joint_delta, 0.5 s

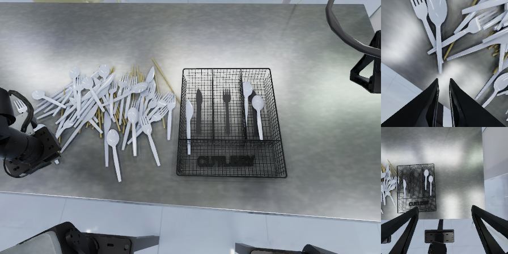R joints -13 76 98 -84 -7 -12, 271 -274 319, 49 1 -87, 1 -100 -1, 98. L joints 30 77 42 -45 -3 -12, 201 359 53, 13 14 -98, 67 -74 -2, 22. Camera 62 -25 560, 43 8 -90, 8 -100 -5

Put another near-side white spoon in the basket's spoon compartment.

R500500500500500500501 L545506505513521548501
